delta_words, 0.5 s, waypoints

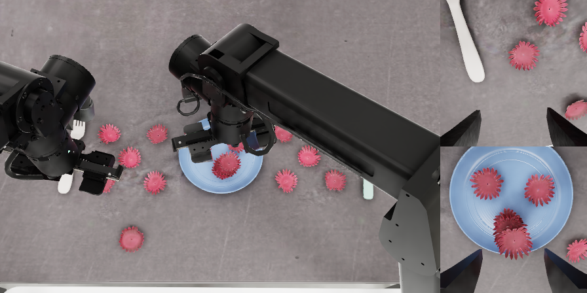R 30 641 283, 1 100 -1, 96 0 27, 54. L -205 636 232, 0 100 -1, 97 0 -25, 57. Camera 730, 2 91 42, 100 -2 0

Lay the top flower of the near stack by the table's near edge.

R left 4 down 6 tipaway 0 open 1 L down 1 near 1 tipaway 0 open 1
